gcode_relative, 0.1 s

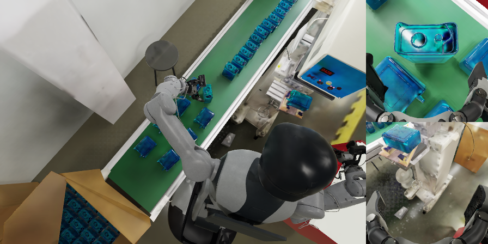R 360 -452 239, 89 36 -28, 38 -93 1, 121. L 460 329 120, 36 -70 -62, -90 -44 -3, 120. Camera -46 295 1290, 23 8 -97, 31 -95 0

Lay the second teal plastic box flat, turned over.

T2 G91 G1 X2.6 Y-5.7 Z1.9 A3.9 B0.7 C0.9 S120.4
